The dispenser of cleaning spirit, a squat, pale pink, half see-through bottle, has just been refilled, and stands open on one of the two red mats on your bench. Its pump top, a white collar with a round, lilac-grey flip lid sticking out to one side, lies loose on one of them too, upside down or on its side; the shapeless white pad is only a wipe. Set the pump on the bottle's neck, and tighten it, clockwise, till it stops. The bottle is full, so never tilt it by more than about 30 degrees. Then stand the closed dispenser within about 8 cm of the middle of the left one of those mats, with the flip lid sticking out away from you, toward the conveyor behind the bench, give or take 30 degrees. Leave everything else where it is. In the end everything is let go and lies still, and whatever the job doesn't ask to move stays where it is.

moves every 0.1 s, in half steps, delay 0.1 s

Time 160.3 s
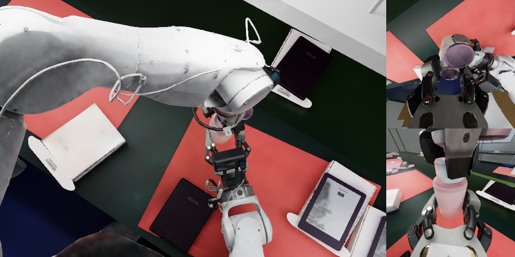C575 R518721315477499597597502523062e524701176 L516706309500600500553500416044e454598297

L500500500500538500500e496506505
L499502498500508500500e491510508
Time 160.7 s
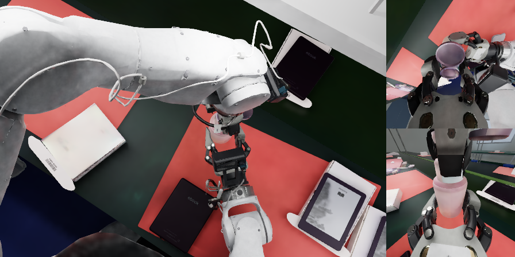C575 R518721315477499597597502523062e524701176 L516705309500600501533500406043e453598297

hold
hold
R500498500500500500533
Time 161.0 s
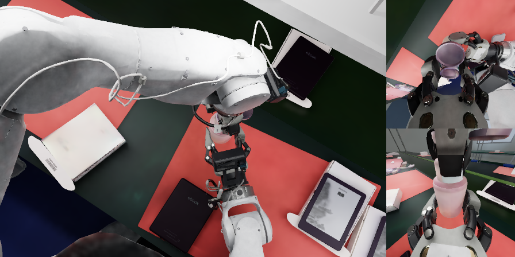C575 R518721315477500597597502523062e524701176 L516705309500600500533500406043e453598297

R500498500500500500533
R500498500500500500528
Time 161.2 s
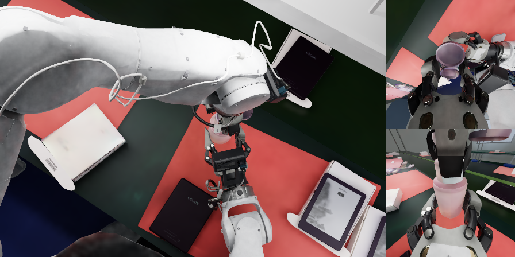C575 R518721315477499597597502523076e524701176 L516706309500600500533500406043e453598297

R500500500500500500509
hold
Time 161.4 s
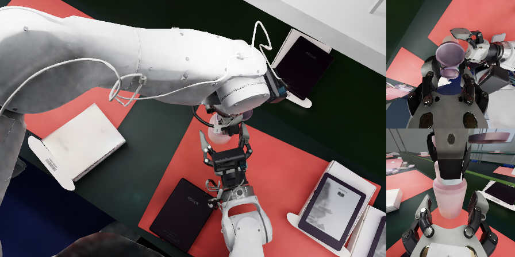C575 R518721315477499597597502523093e524701176 L516706309500600500533500406043e453598297

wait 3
R504500485 L488500515500496500500
R508498468 L478500532500492500500
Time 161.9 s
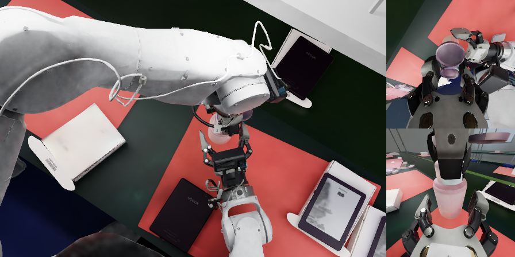C575 R517721314477499597597502523094e524701175 L516706309500600500534500406043e453598298

R513496451 L459502547500490500500
R517494443 L449502550500488500500
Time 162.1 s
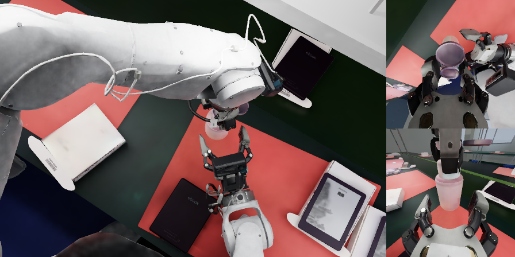C575 R518720311477499597597502523094e524701172 L513706313500600500537500407043e451598299

R520488439 L443502548500488500500
R520486439 L442502543500490500500
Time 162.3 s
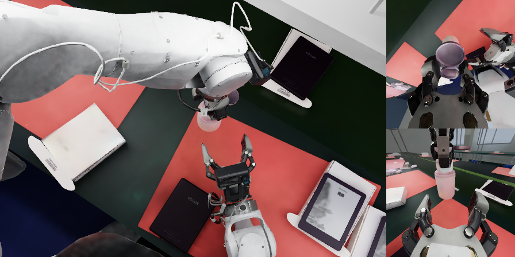C575 R519719305477499597597502523094e525701166 L508706318501600500541500409043e447598300

R519480442 L439502538500490500500e444506520
R517478443 L436502538500488500500e439508521
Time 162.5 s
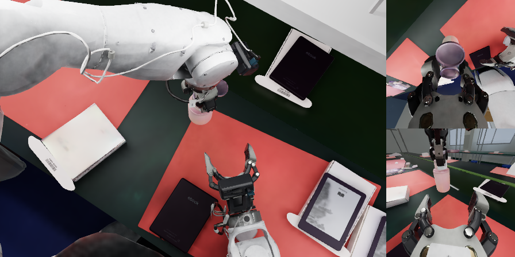C575 R521717299477499597597502523094e525700160 L502706323501600501544501410043e442598302

R515476447 L438504529497488499500
R515476447 L438504529498490501500
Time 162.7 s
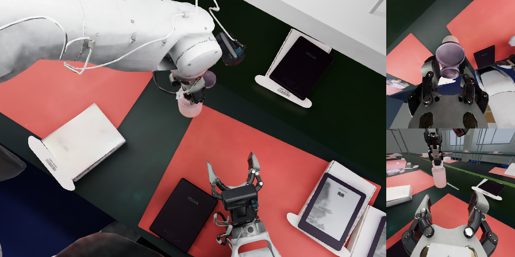C575 R522714294477499597597502523094e525698154 L496706326501600501548500412043e436599304

R513478455 L434502532498492501500
R511484466 L434502532500492500500
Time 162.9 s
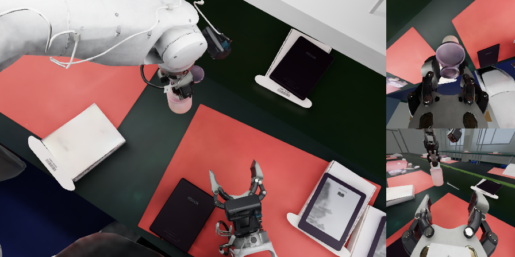C575 R523711289477499597597502523094e526697149 L489707329501600500551500414043e431598305

R507492481 L433504530500490500500e441508508
R504500492 L434502527500490500500e440512507
